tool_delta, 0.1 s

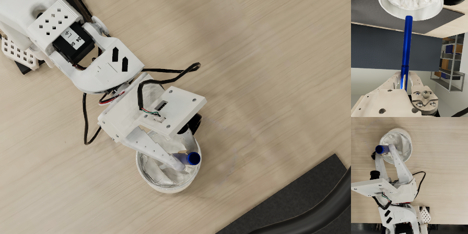R 11 507 90, 70 25 -67, 67 10 73, 13. Camera 697, 0 97 24, 100 0 0

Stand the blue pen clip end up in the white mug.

R535506513500500500487
